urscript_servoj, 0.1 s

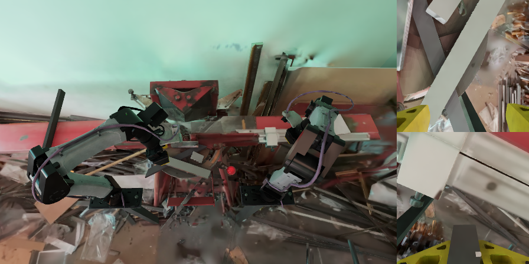R joints -34 85 55 -57 -8 -60, 222 -435 79, 12 8 -99, 44 -90 -2, 15. L joints -47 75 62 -64 18 28, 136 91 153, -9 -35 -93, -97 -19 16, 57. Camera -183 -44 919, 47 1 -88, -2 -100 -2
servoj([-0.6007, 1.4883, 0.9669, -0.9933, -0.1365, -1.0533]) # right
rq_move(214) # right
servoj([-0.8262, 1.3129, 1.0777, -1.1238, 0.3062, 0.4970]) # left
rq_move(100) # left

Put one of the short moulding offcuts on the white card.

servoj([-0.6670, 1.5581, 1.0569, -1.0018, -0.1507, -1.0670]) # right
rq_move(255) # right
servoj([-0.8590, 1.3572, 1.0950, -1.0967, 0.2972, 0.5997]) # left
rq_move(98) # left
